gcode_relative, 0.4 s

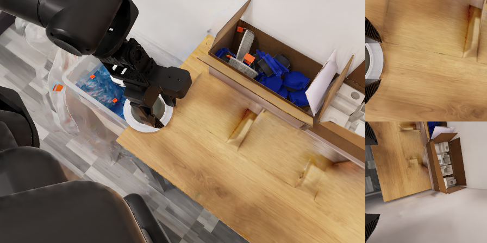R 264 -229 447, 57 9 -81, 15 -99 0, 94. L 278 246 20, 17 -30 -94, -87 -50 0, 55. Camera 167 -4 674, 20 30 -93, 83 -55 0

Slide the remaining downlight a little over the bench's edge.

T2 G91 G1 X6.2 Y-11.8 Z11.8 A-1.6 B0.1 C2.1 S55.3
